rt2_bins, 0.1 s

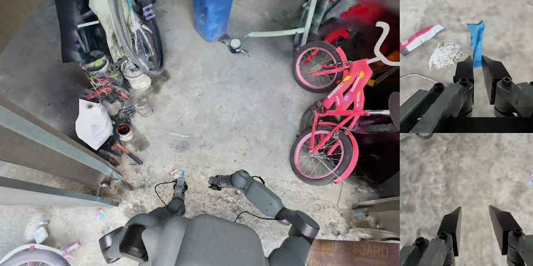R 309 53 87, -11 53 -84, 98 21 1, 32. L 309 237 24, 67 16 -73, 21 -98 -2, 11. Camera 101 54 1454, 36 10 -93, 27 -96 0

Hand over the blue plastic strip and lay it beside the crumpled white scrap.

0 128 128 128 128 128 128 173 128 127 126 127 128 129 255
